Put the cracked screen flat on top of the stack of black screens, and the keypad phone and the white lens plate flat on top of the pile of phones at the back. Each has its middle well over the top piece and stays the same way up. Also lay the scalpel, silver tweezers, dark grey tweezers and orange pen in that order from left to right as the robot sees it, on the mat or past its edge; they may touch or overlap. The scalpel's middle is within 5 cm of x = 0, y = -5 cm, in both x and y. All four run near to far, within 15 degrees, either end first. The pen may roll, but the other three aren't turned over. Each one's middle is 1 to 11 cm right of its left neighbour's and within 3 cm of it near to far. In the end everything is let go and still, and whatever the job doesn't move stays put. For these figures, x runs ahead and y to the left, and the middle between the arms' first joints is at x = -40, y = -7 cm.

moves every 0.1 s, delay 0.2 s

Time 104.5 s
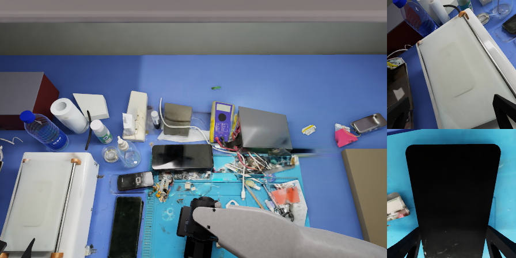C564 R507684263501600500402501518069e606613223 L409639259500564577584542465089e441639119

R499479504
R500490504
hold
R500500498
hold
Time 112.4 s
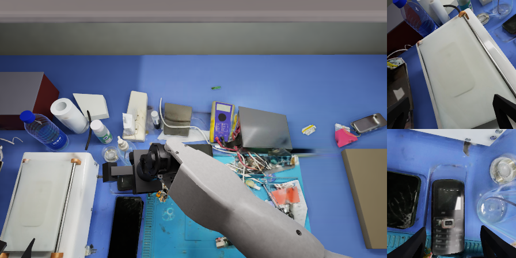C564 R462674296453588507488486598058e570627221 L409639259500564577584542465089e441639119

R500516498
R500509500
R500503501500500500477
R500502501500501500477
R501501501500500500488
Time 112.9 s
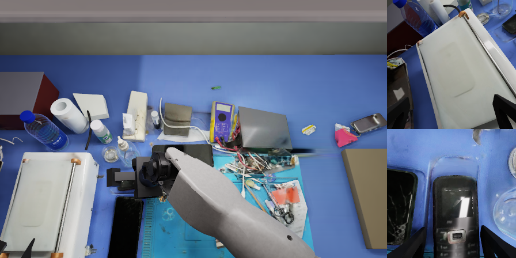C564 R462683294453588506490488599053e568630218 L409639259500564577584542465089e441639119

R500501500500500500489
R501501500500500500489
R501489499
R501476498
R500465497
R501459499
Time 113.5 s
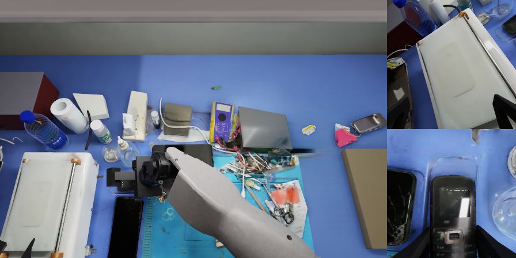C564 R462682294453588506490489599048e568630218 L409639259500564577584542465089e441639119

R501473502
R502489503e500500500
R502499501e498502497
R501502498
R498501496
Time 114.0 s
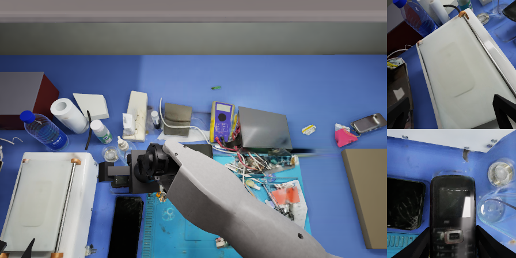C564 R462669294453588507491487599048e570628220 L409639259500564577584542465089e441639119

R498500497
hold
hold
hold
hold
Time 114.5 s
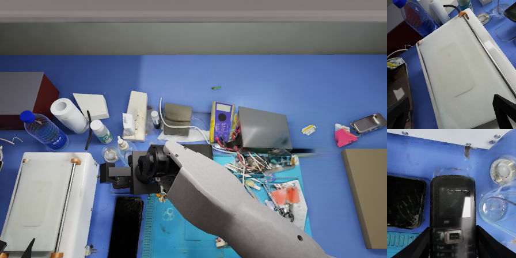C564 R462670293453588506490488599048e571628220 L409639259500564577584542465089e441639119

hold
R514499506500502500490
R528498511501504500490
R526500511501503499490
R529503515500503498490
R529501518500503499490
R532500520500504500490
R525499517501503500490e508500498
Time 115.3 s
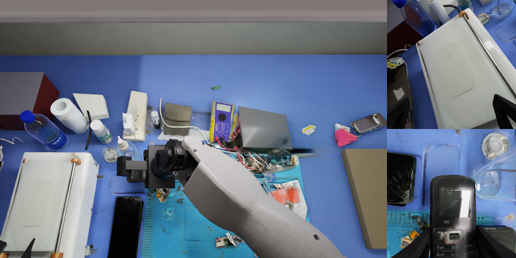C564 R472671297454588508494488599048e576628219 L409639259500564577584542465089e441639119

R521501519501503499490e503499501
R515503519
R511505517
R511502516499501500490
R509497516
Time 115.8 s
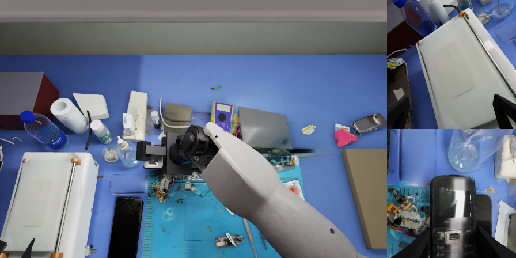C564 R482671306454588510498487599048e579627219 L409639259500564577584542465089e441639119

R506501511
R502506505
R500507502
R501508502
R501508502
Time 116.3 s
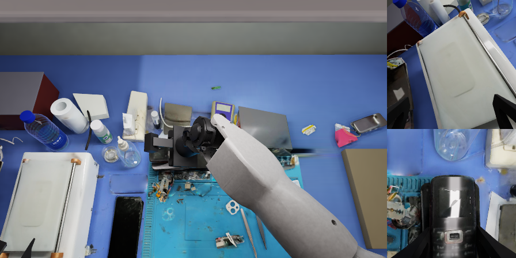C564 R485672311454588510499488599048e579626221 L409639259500564577584542465089e441639119

R501508503
R501507502
R500504501501501500514
R500502500501501500514
R500502499500501500511
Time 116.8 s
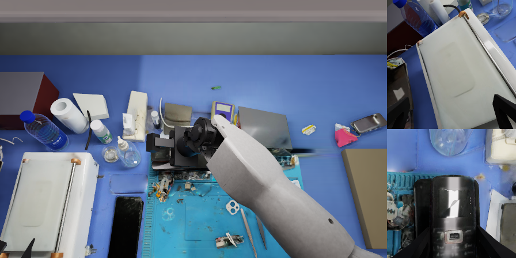C564 R486675312454588511499488599049e578626221 L409639259500564577584542465089e441639119

R500502498
R500502499
R500502498
R500502498
R500502499
R500502499
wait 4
R501487498
R502473497
R507471495502494498469
R514476497504490497469
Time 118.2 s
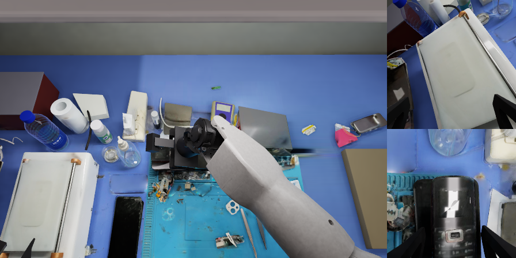C564 R485674311454588510500489599060e579626221 L409639259500564577584542465089e441639119

R522483497505486496482
R526490494506484495500
R528494491506483494500
R527495490506483495500
R526494489505483495500
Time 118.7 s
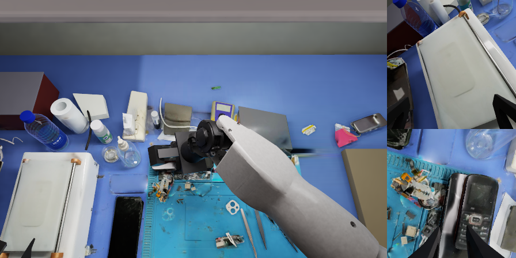C564 R491668303457590503477486596028e588622222 L409639259500564577584542465089e441639119

R527493490505482495500
R526493491506482495500
R526493491506483495500
R526494489506483495500
R526494489506482495500
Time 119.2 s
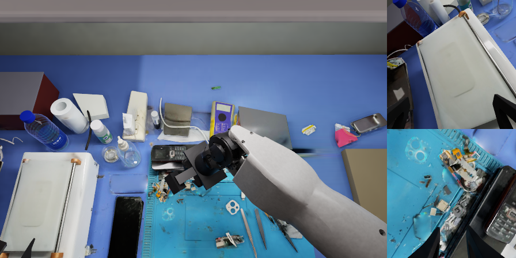C564 R501668293464593496445483582028e600618221 L409639259500564577584542465089e441639119

R526494489506482494500
R525493490506483495500
R524493490506483495500
R526494489505482495500
R526494489505482495500
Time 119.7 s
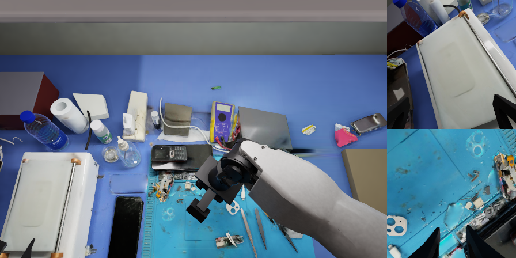C564 R511668283474596493421483558028e610613220 L409639259500564577584542465089e441639119

R525494490506483495500
R525494490506483495500
R525494488505482495500
R525494489505482495500
R525494490506483495500
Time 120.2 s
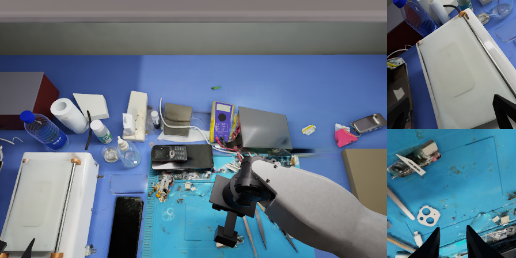C564 R521668274484598492405487528028e619608217 L409639259500564577584542465089e441639119

R524494489506483495500
R524494488506482495500
R523495489505482495500
R523495490505482495500
R518503494505487497500
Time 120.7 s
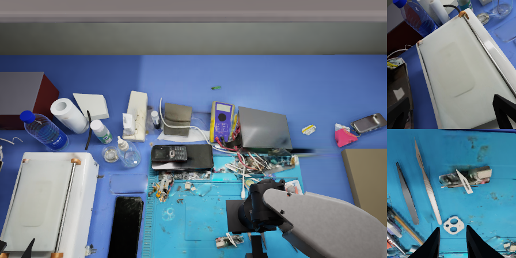C564 R532668264495600495400495495028e628603213 L409639259500564577584542465089e441639119

R513510498504493498500
R508509501502497499500e505492501
R504510501e503493504
R503506507
R504502515503501500500
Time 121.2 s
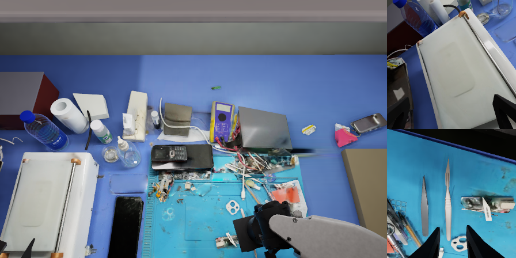C564 R537673258499600498403499476028e632600209 L409639259500564577584542465089e441639119

R502503510
R501503507
R501504506e500495506
R500505505e500494507
R502503508
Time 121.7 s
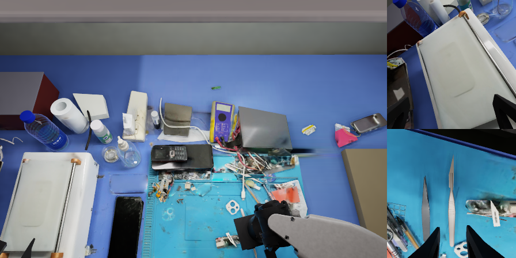C564 R538677259499600499403499477028e632600210 L409639259500564577584542465089e441639119

R501496514503501500500
R500495511
R500495508
R500495508
R501496508
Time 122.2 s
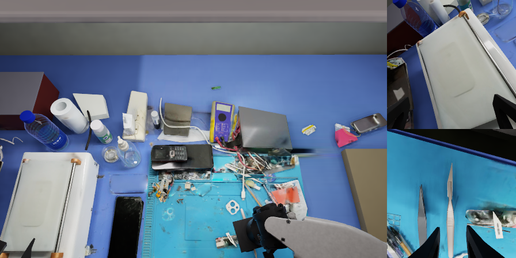C564 R538679259500600498403499477028e632600211 L409639259500564577584542465089e441639119

R501496506
R501498504
hold
hold
hold
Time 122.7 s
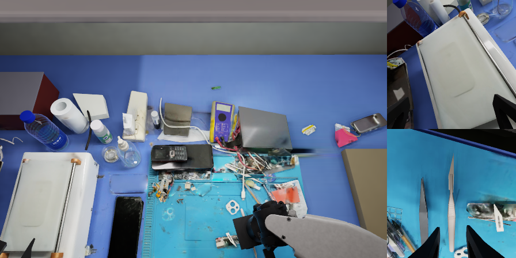C564 R538678260500600500403500477028e632599211 L409639259500564577584542465089e441639119

R500507504
R500514508500502500500
R500516507
R497513501
R497512498
R498511497e498499504
R499508497500500500472e499497504
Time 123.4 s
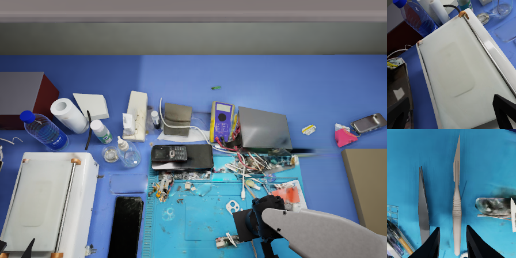C564 R539683264500600501402500479028e630601212 L409639259500564577584542465089e441639119

R500505496499500500472
R497505495499501501486
R498504494499500501493
R498504494499500500493
R499504494499500500493
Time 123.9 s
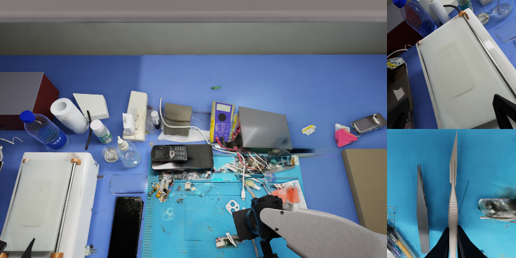C564 R539684265500600501402501479009e630600213 L409639259500564577584542465089e441639119

R499495494
R498488494
R500480497
R500475500
R502481504
R502491504e503492504
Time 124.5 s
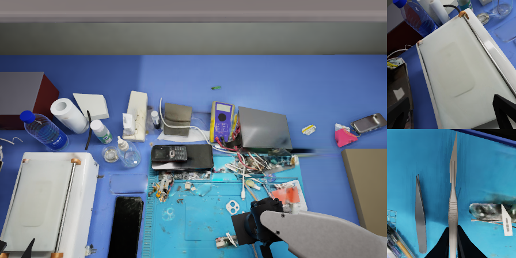C564 R538681262500600499402500479009e630599213 L409639259500564577584542465089e441639119

R501498501e502495503
hold
R500497502
hold
hold
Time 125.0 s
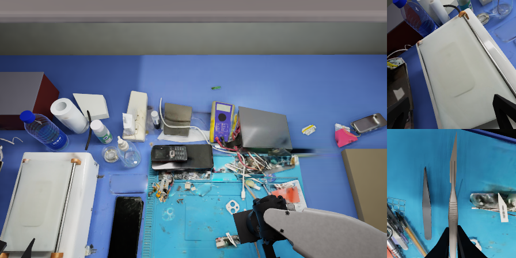C564 R538677263501600500402501479009e631597214 L409639259500564577584542465089e441639119

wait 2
R488500500500502500493
R475500501500504500493
R463500502500504501493
R456500501500504502493
R463500502500504501493
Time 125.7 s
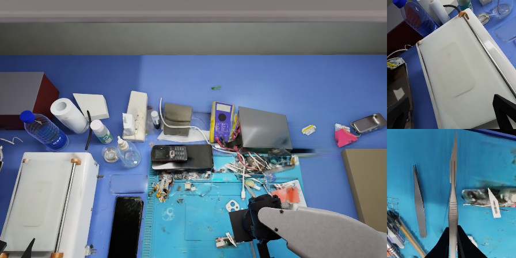C564 R534677263501600500401501483009e628599216 L409639259500564577584542465089e441639119

R464500501500504500493
R462501500500505500493
R462501500500504500493
R461501499499504501493
R461501500499505500493
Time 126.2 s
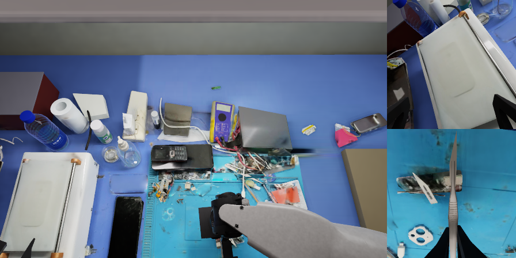C564 R516676265500600501400500492009e615605223 L409639259500564577584542465089e441639119

R464501501500504500493
R465503499500503501493
R471505499500503500493
R477506500500503499493
R482504500500502500493
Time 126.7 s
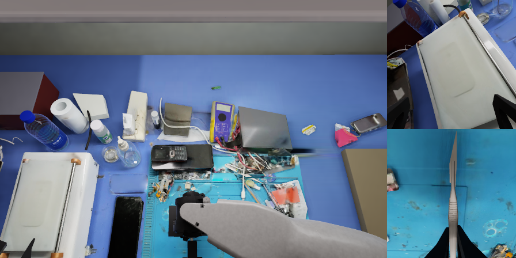C564 R499676265499600501400499500009e602610228 L409639259500564577584542465089e441639119

R490507499e492498506
R497511499e497497505
R502511501
R500507504
R499507502
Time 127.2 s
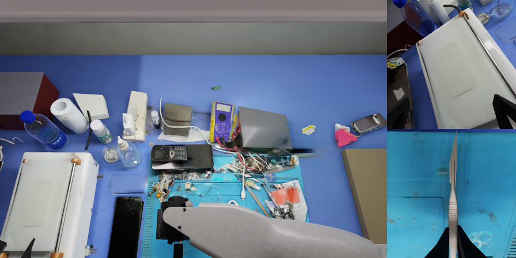C564 R493681263500600500400500502009e596612230 L409639259500564577584542465089e441639119

R499509501
R499509501
R498507499
R498504498499500500519
R498502499500500500519
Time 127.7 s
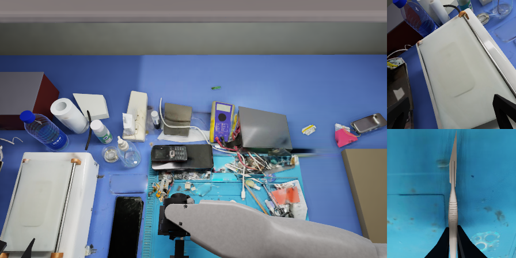C564 R494683265500600501400500503009e596612230 L409639259500564577584542465089e441639119

R499502500500500500515e499497504
R499502499e499497504
hold
hold
hold
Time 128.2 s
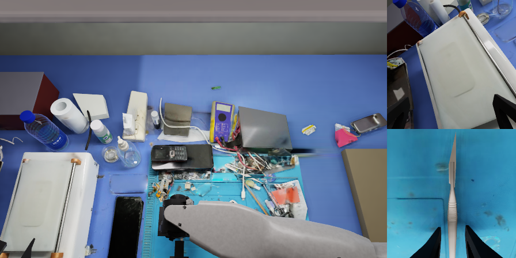C564 R494684265500600500400500503026e596611231 L409639259500564577584542465089e441639119

hold
R499485500
R499471500
R504463502500500500524
R509460508502502500524
R521474510501510499514
R526488509500516500500e522487499
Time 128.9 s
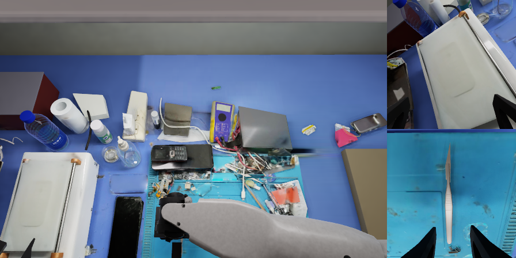C564 R493675264499600499400499503042e597609232 L409639259500564577584542465089e441639119

R531497508500518499500e525488496
R535501509500518499500
R535499511500519500500
R534499509500519500500
R534501507500518499500
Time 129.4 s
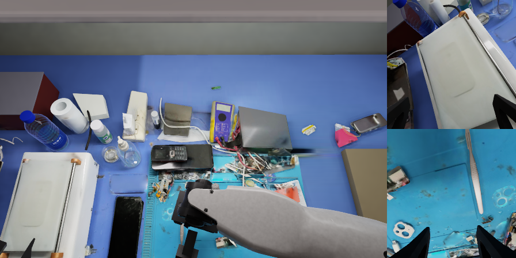C564 R506669270500600501405499531050e607604231 L409639259500564577584542465089e441639119

R533502506499518500500e523491490
R532501507499519500500e522490490
R533499509500518499500
R521497507501511500500
R517502505500509500500
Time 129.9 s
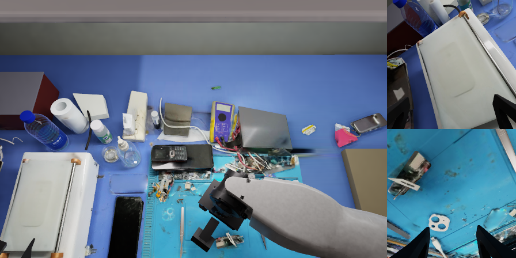C564 R521670273500600500421500561050e616602225 L409639259500564577584542465089e441639119

R516508501499510500500
R513508500499508500500
R509510500500504499500
R506510501
R502510500
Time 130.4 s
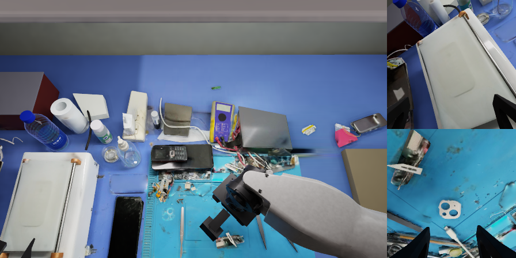C564 R527671276499600500431499572050e620602222 L409639259500564577584542465089e441639119

R502509499
R501508499
R501507500
R500508500
R501507500
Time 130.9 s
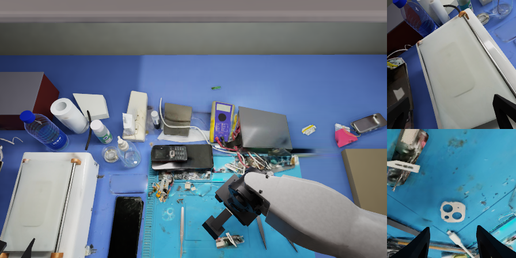C564 R529675276500600501432499574050e621603221 L409639259500564577584542465089e441639119

R500504499
hold
hold
hold
R499507499500502500500
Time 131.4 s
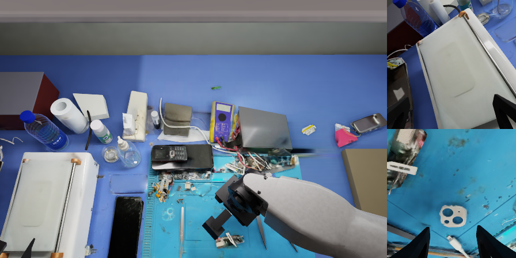C564 R529678276500600501432500574050e620604220 L409639259500564577584542465089e441639119

R498515498500504501500
R498517498499503500500
R499513497
R499509499
R500508500
R501505501500501500472
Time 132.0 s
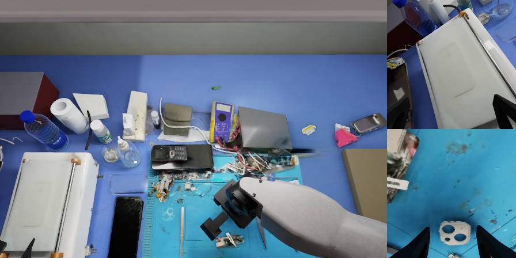C564 R528684275500600499435500576050e618606219 L409639259500564577584542465089e441639119

R501503502501501500472
R499503503502501501484
R500502500501500501490
R501501499501500500490
R501501499501500500490
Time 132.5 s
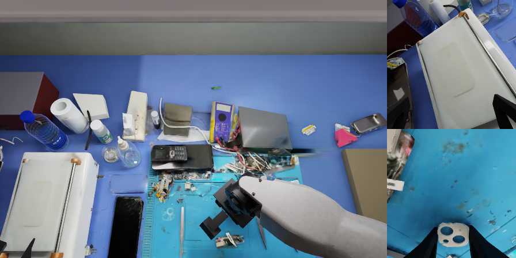C564 R528684276500600499435500576033e618606220 L409639259500564577584542465089e441639119

R500491500
R501481500
R502473500
R502468503
R502478504
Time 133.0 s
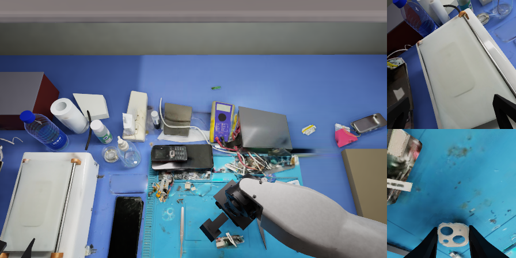C564 R528681274500600500435500576033e619606219 L409639259500564577584542465089e441639119

R502491502
R502499500
R502501498
hold
hold
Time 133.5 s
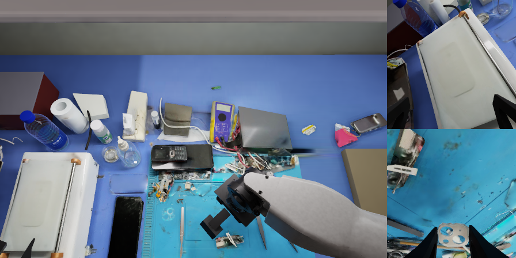C564 R528674276499600501435499576033e620603221 L409639259500564577584542465089e441639119

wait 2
R492499512500503500490
R483498525500507500490
R475497533500508501490
R470492534501507501490
R473493533501507501490
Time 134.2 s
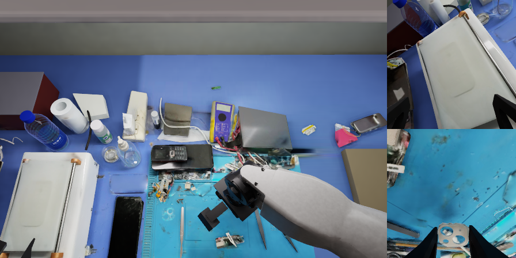C564 R527675280501600499440501580033e617604223 L409639259500564577584542465089e441639119

R482496521501504501490
R483497521500505500490
R481498526500507500490
R475497533501508500490
R479494522501504501490e479494517
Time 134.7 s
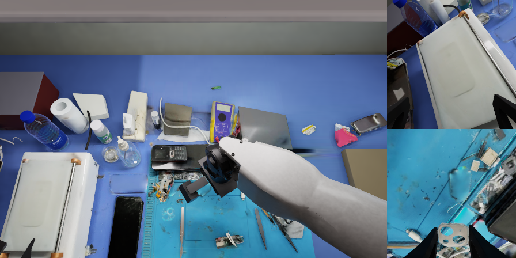C564 R518674293500600499450501587033e605605231 L409639259500564577584542465089e441639119

R480494521501504501490e480493516
R483495524501505500490
R485496528501506500490
R483496520501504500490
R487496514501503500490
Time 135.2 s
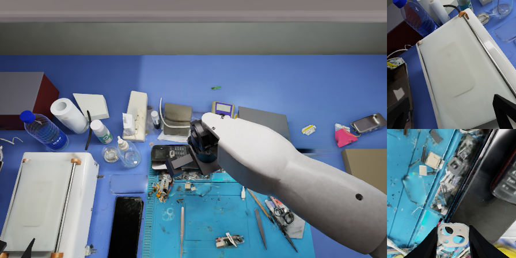C564 R510673305500600499460501592033e594604238 L409639259500564577584542465089e441639119

R490502509
R494507506
R496508505501501500490
R497507504
R495508502
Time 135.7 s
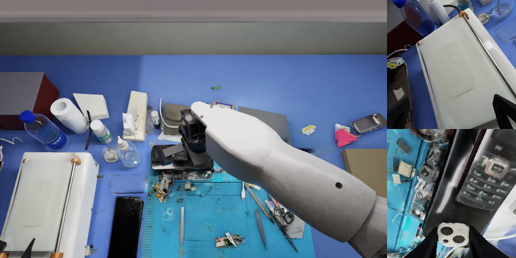C564 R505673310500600500464500593033e587604241 L409639259500564577584542465089e441639119

R495508502
R495508502500500501490
R496505502
R497503501500500500514e498498502
R497501501500500500513
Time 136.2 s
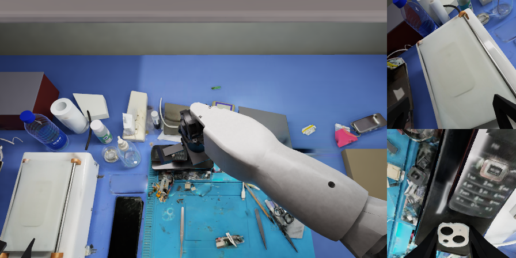C564 R505676312500600500465500594033e585605241 L409639259500564577584542465089e441639119

R498500500500500500510
R498500500
hold
hold
hold
hold
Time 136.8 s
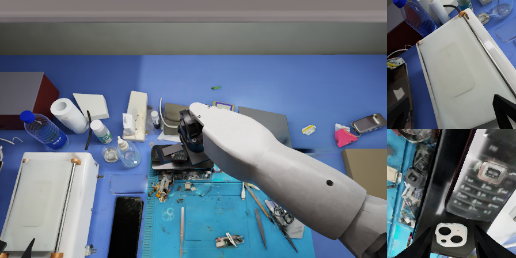C564 R504677312500600500465500594045e584605241 L409639259500564577584542465089e441639119

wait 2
R502489500
R503478500
R508480499501507502485
R515485502502514503485
R522495499501518503492
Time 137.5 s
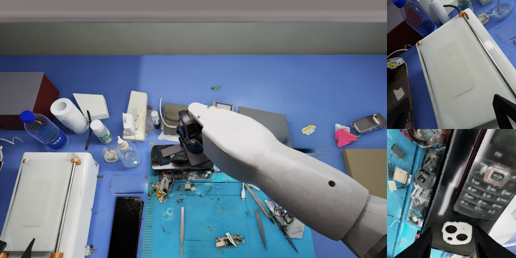C564 R504674310500600499467501594041e586605241 L409639259500564577584542465089e441639119

R525504492499519503500
R524508489499519503500
R523506491500518503500
R522503493500518504500
R522502493500518504500e514519474
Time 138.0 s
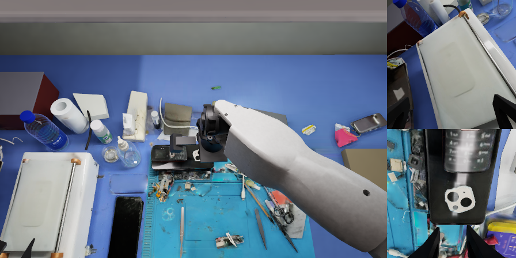C564 R513671310494600502498498600029e595608235 L409639259500564577584542465089e441639119

R524503492500518503500e488549452
R521507489499518503500
R512509486498514503500e466553451
R510510484498516504500e457555446
R515510485498518504500e451552445
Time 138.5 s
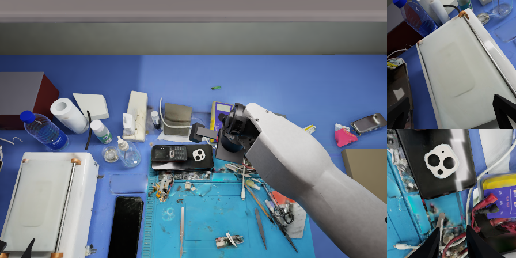C564 R523669310490599506524496597029e596618223 L409639259500564577584542465089e441639119

R517510487498519504500e452545449
R513513487498515503500e460535458
R507515487498510503500e469524469
R499516488498504502500e480515480
R495512491498501502500
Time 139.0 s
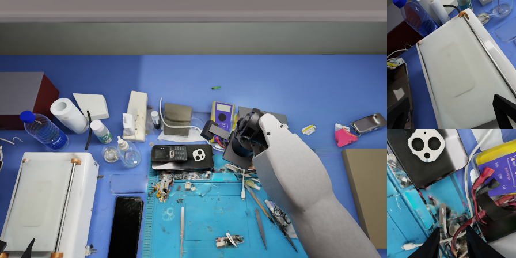C564 R529671308488599509544498590029e582633208 L409639259500564577584542465089e441639119

R499506498
R503502503
R503500502e490504496
R501500501e491503496
R497500499
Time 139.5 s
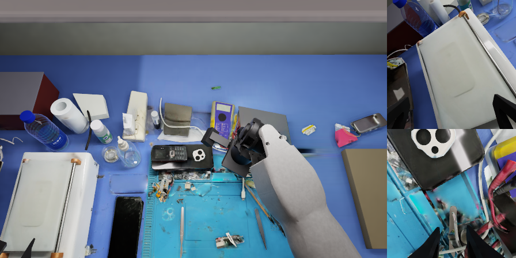C564 R529675305486599507547500588029e576637202 L409639259500564577584542465089e441639119

R495501497
hold
R501499501
hold
hold
